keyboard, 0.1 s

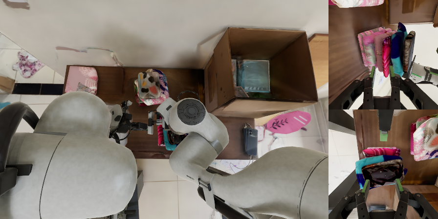R 74 739 81, -3 100 -1, -2 0 100, 66. L -46 847 86, 83 56 -5, 56 -83 -4, 38. Camera 1016, 4 98 21, 100 -4 0

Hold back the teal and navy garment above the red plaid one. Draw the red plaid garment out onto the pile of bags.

R> a12 f6 s3 j2 L> d6 f3 s1
